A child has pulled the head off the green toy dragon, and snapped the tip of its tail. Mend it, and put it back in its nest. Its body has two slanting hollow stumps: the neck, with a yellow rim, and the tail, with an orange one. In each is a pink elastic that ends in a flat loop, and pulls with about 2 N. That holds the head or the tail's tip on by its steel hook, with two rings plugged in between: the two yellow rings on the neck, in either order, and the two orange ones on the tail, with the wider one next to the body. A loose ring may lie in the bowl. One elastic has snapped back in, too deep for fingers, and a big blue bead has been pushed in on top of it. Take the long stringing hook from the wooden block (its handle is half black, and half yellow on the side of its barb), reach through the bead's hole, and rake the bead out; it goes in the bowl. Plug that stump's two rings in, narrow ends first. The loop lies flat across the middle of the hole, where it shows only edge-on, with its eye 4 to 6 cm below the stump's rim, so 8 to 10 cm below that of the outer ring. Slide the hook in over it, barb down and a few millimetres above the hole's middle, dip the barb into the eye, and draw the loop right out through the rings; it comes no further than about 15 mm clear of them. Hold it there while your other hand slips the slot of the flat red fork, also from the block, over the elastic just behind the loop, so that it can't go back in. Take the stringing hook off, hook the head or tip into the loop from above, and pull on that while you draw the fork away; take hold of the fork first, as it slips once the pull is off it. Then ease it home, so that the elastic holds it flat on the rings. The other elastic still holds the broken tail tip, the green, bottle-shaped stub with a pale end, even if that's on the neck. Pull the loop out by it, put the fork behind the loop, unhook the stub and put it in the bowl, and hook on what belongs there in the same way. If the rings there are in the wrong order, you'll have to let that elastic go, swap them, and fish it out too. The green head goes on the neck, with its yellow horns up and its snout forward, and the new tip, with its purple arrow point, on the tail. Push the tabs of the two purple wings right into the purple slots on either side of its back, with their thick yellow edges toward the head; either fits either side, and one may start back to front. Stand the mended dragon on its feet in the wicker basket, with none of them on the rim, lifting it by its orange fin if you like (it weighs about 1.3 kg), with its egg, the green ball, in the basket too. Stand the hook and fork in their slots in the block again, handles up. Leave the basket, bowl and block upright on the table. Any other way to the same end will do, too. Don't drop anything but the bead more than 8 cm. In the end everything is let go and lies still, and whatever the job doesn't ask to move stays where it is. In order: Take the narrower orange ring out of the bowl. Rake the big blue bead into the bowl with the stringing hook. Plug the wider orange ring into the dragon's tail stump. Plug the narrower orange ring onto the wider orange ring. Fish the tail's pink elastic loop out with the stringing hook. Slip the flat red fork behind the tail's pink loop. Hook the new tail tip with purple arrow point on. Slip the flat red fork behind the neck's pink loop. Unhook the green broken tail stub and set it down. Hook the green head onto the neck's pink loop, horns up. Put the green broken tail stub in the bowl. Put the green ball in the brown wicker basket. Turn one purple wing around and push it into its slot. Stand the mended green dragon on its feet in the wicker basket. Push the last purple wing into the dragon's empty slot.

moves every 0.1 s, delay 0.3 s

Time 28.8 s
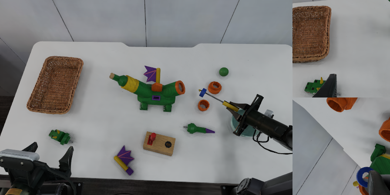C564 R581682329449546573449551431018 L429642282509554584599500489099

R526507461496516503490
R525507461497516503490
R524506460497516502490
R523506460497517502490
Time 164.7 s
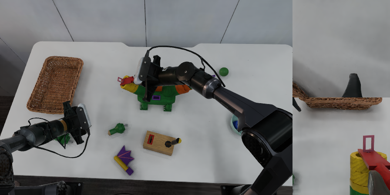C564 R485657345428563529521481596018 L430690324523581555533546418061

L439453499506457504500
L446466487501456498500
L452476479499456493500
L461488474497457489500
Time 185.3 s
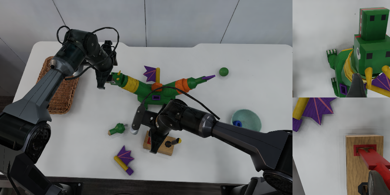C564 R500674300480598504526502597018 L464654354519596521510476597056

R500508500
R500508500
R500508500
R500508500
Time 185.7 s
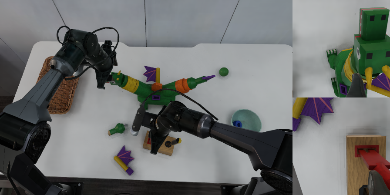C564 R500677300480598504526501597018 L464654354519596521510476597056

R500508500
R500508500
R500508500
R500508500
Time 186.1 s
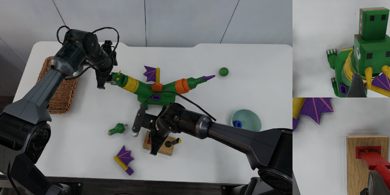C564 R500679300480598504525501597018 L464654354519596521510476597056

R500508500
R500508501
R501508501
R501505500
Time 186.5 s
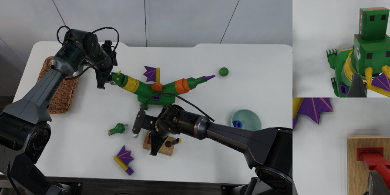C564 R500682300480598504525501597018 L464654354519596521510476597056

R501503500
hold
hold
R501500501500501499522
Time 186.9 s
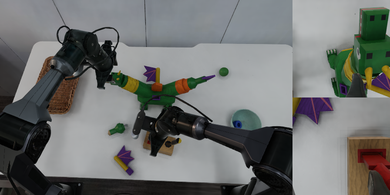C564 R500684300480598504525501597018 L464654354519596521510476597056

R501500501500501499522
R501500500500501500516
hold
hold
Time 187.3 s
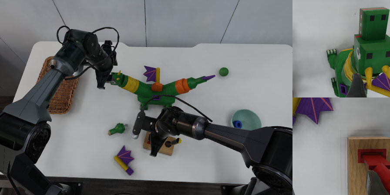C564 R500684300480598504525501597029 L464654354519596521510476597056

hold
R504485499 L480489493506510504500
R507471498 L461478487513521508500
R499467500498496501500 L449472482518528512500
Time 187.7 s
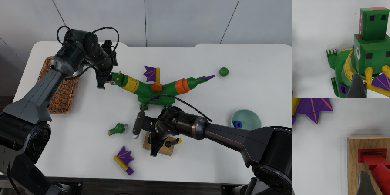C564 R500684300480598504525501597038 L464654354519596521510476597056

R489469502496491502500 L444471481520530515500
R466491509494480507529 L462481489514520511500
R447514513492472510529 L479491498508510507500
R440533520494466514515 L491498504504502503500
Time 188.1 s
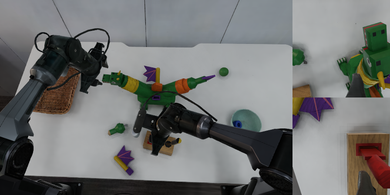C564 R500676300479598503523502597038 L451647346518594530537466586056

R440540524496464516500 L494500505
R446541532502464520500 L494499505
R451540539506465522500 L495498506
R464533527506475517500 L496499505
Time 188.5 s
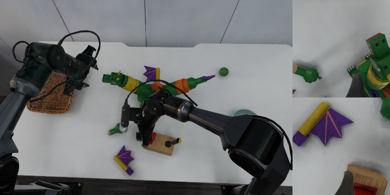C564 R485683305471595488494511599066 L447645344517593533547463580056

R474525514505485512500 L497499503
R485511503503493506500 L498500502
R489501500502496504500
R492496500501498503500
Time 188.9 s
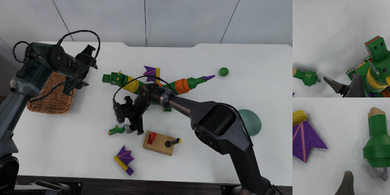C564 R473698316459588479460504592066 L447644345516593534547462580056

R494495499
R495497499
R495497499
R496497499
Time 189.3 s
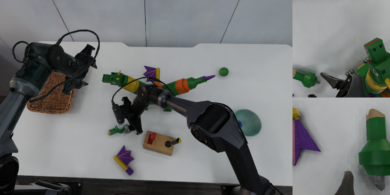C564 R471700317457588478457501590066 L446644345515592535547462580056

R497498499
hold
hold
hold
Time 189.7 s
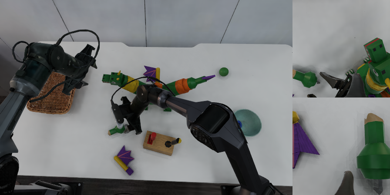C564 R470700317456587478456500590066 L446644345515592535547462580056

hold
R494511497
R488521493
R487523493
R489519494500500501500
R494509498
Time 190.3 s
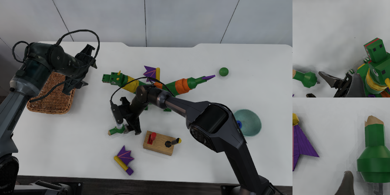C564 R468702316455587478456500590066 L446644345515592535547462580056

R497502501
hold
hold
R501500501501500500460
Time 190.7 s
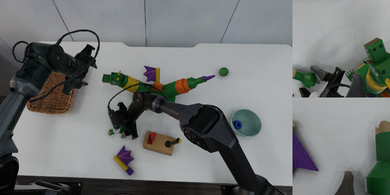C564 R466707314455587477456500590066 L446644345515592535547462580056

R501500501501500500460
R501500501500500500460
R501500500500500500460
R501500500500500500460
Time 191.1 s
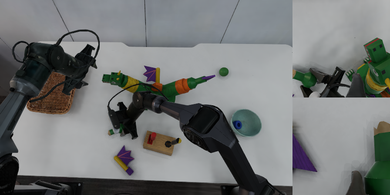C564 R465707314455586478456500590048 L446644345515592535547462580056

R501500500500500500460
R504482498499501499490
R508464496
R523444494499507498490
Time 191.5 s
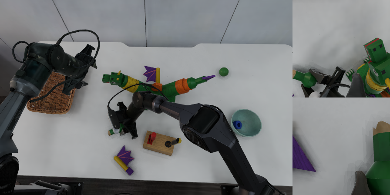C564 R465707314455586478456499590044 L446644345515592535547462580056

R537432492498511497490
R544428498500515499490
R546427505501517501490
R545427512504519503490
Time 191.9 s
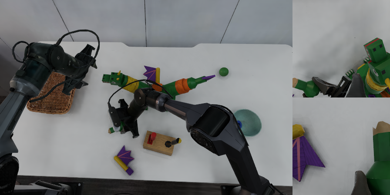C564 R469695313454587480459500591044 L446644345515592535547462580056

R544427516505519505490
R544428518506520507490
R545429519507520508490
R546430519508521508490
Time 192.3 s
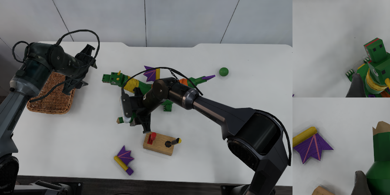C564 R482670314449586492477496597044 L446644345515592535547462580056

R547431519509521508490
R550432517510521509490
R552432515510522509490
R554433512511522510490
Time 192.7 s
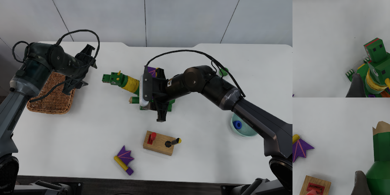C564 R496646320441580512500485599044 L446644345515592535547462580056

R555434510511523510490
R557433508512523510490
R559434505512524510490
R563436501512525510490
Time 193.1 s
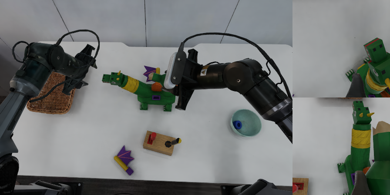C564 R512624325438570536526475593044 L446644345515592535547462580056

R565438498512527510490
R568442495512529510490
R571446493511531510490
R578460496507535510490
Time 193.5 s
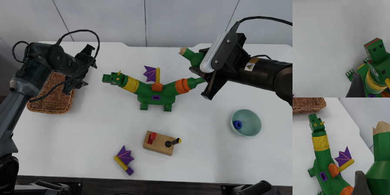C564 R530603327444556561553467578044 L446644345515592535547462580056

R583473500504539511490
R579504511495538510490
R573528520489536509490
R562551525483530507490
